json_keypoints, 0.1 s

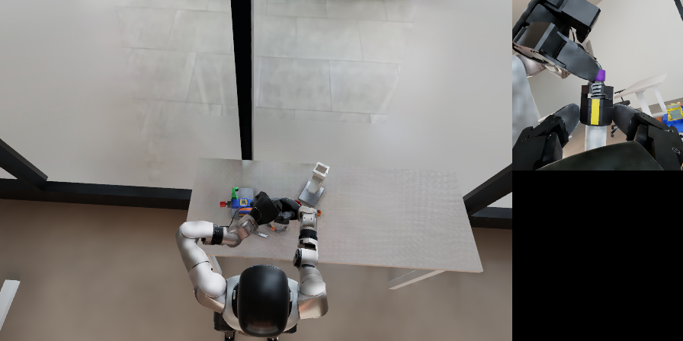R 321 -13 170, -41 85 33, 77 51 -37, 32, tips -12 62 129, -13 103 126, -47 42 59. L 331 1 216, 63 6 -77, 34 -92 21, 14, tips 5 73 122, 6 94 129, 45 42 56. Camera -99 14 1254, 48 3 -88, 6 -100 1
{"right": {"points": [369.6, -115.0, 130.6, 300.6, -26.3, 180.2, 341.1, 0.6, 160.7], "thumb": [-12.2, 61.9, 128.8], "index": [-13.0, 102.7, 126.2], "middle": [-47.4, 41.9, 59.0]}, "left": {"points": [254.5, -7.1, 308.0, 336.5, -15.0, 219.1, 324.8, 16.1, 212.1], "thumb": [4.8, 73.2, 122.5], "index": [6.1, 93.9, 128.5], "middle": [45.1, 41.8, 55.6]}}

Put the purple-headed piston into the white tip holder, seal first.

{"right": {"points": [370.1, -115.3, 130.8, 306.4, -22.7, 177.0, 336.0, -3.1, 162.6], "index": [-13.1, 103.2, 126.3]}, "left": {"points": [255.4, -6.3, 309.7, 335.2, -8.6, 219.6, 328.4, 9.7, 215.3], "index": [6.1, 94.2, 128.6], "middle": [45.1, 41.8, 55.5]}}
